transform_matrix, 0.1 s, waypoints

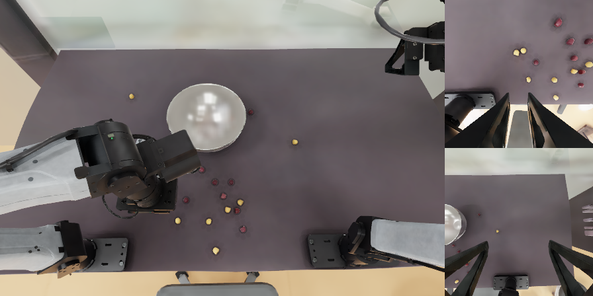R 279 -357 311, 47 0 -88, 0 -100 0, 98. L 95 128 107, 2 2 -100, -1 -100 -2, 30. Camera -33 -2 617, 45 -2 -89, -2 -100 1
right matrix: 0.882 0.000 0.470 0.279 -0.002 -1.000 0.002 -0.357 0.470 -0.003 -0.882 0.311; gripper: 0.098
left matrix: 1.000 -0.015 0.025 0.095 -0.015 -1.000 0.020 0.128 0.025 -0.020 -0.999 0.107; gripper: 0.030

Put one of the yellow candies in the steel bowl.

right matrix: 0.882 0.000 0.471 0.279 -0.002 -1.000 0.002 -0.357 0.471 -0.003 -0.882 0.311
left matrix: 1.000 0.022 -0.003 0.079 0.022 -1.000 0.013 0.112 -0.003 -0.013 -1.000 0.086
